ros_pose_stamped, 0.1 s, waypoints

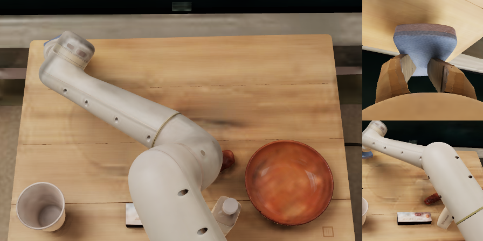R 884 286 60, 55 23 -80, -37 93 1, 65. Camera 145 -1 1326, 39 -1 -92, -2 -100 0
pose: {position: {x: 0.8843, y: 0.2863, z: 0.0603}, orientation: {x: -0.179, y: 0.932, z: 0.062, w: 0.308}}
gripper: {position: 0.0646}

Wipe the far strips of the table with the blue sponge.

pose: {position: {x: 0.9000, y: 0.3604, z: 0.0295}, orientation: {x: -0.200, y: 0.929, z: 0.066, w: 0.303}}
gripper: {position: 0.0583}
